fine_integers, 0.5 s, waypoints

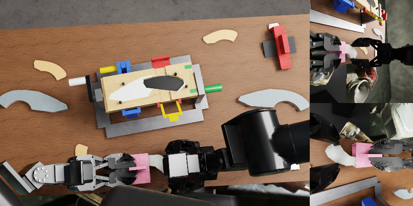R 193 -39 253, -1 51 -86, 100 3 1, 54. L 194 58 297, 3 -82 -57, -100 -4 0, 7. Camera 163 0 1266, 20 -1 -98, -6 -100 0
19349,-3914,25310,-18867,-19480,-5287,5425,19398,5816,29738,16777,-16176,8799,702

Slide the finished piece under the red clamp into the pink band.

19254,-1621,24609,-18862,-19468,-5258,3921,19378,5810,29748,16787,-16178,8790,256
